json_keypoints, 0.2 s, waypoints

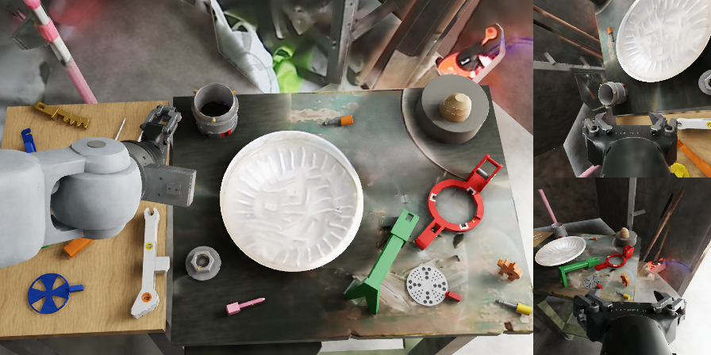R 298 -322 130, 78 26 -57, 29 -96 -3, 102. L 535 231 124, 61 -11 -78, -78 8 -62, 84. Camera 92 60 959, 43 4 -90, 8 -100 0
{"right": {"points": [204.1, -353.0, 198.5, 280.5, -264.0, 132.5, 315.6, -380.6, 128.4]}, "left": {"points": [461.8, 244.1, 217.5, 494.8, 234.9, 91.2, 575.8, 226.2, 155.9]}}

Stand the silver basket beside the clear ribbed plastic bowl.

{"left": {"points": [480.3, 238.1, 219.0, 511.7, 239.4, 92.3, 590.5, 213.8, 153.3]}}
